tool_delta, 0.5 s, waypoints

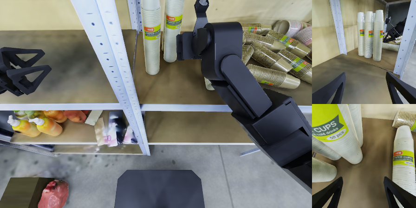R 105 302 375, -15 71 69, 98 5 17, 68. L -302 262 280, 82 -1 57, 57 0 -82, 68. Base. Camera 406, 0 87 49, 100 0 0

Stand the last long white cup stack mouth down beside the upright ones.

R535580541487436511501 L500500500500500500501 B500500500
